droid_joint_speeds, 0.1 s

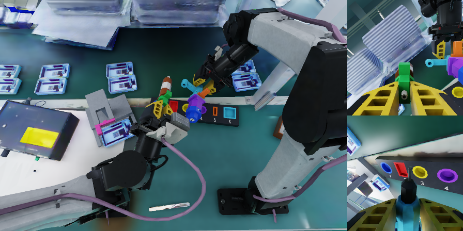R joints 7 112 87 -69 -36 26, 337 -92 114, -12 57 -81, -37 -78 -50, 26. L joints -69 61 12 49 -53 36, 220 25 209, 96 -28 0, -22 -78 -58, 11. Camera 22 2 590, 41 -1 -91, -2 -100 0

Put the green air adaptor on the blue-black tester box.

[0.15, -0.37, -0.55, 0.37, 0.27, 0.56, 0.93, 0.49, -0.71, -0.13, -0.43, 0.28, 0.27, 1.00]
